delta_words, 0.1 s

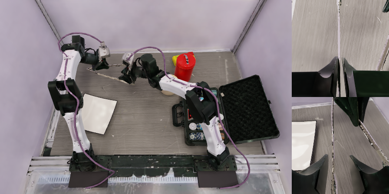R -151 782 592, -94 21 27, 26 -8 96, 35. L -237 796 664, 76 59 27, 19 19 -96, 6. Camera 971, -2 87 50, 100 3 0

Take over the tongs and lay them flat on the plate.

R left 9 down 2 tipaway 0 close 6 L right 1 down 1 tipaway 0 close 6
